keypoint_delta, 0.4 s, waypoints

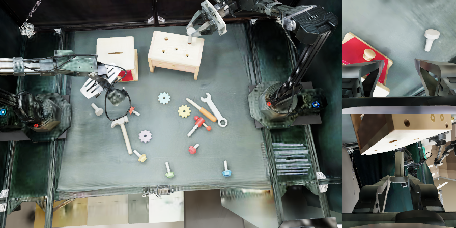R 80 795 564, -88 21 -43, 40 -20 -90, 31. L -251 885 375, -7 99 10, -72 2 -70, 51. Camera 995, 0 96 29, 100 0 0

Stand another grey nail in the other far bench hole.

R501511504512492472487503528 L495509489501499503495500497
